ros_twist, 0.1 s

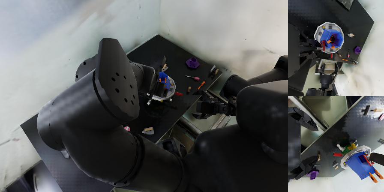R 348 -30 27, 61 33 -72, 79 -23 57, 94. L 369 143 148, 26 -46 -85, -63 -75 21, 8. Camera -29 326 767, 54 -12 -83, -21 -98 1

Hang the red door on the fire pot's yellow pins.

right_twist: {linear: {x: 0.000, y: 0.000, z: 0.000}, angular: {x: 0.00, y: 0.00, z: 0.00}}
right_gripper: {position: 0.094}
left_twist: {linear: {x: -0.011, y: -0.004, z: -0.024}, angular: {x: 0.02, y: 0.00, z: 0.06}}
left_gripper: {position: 0.000}
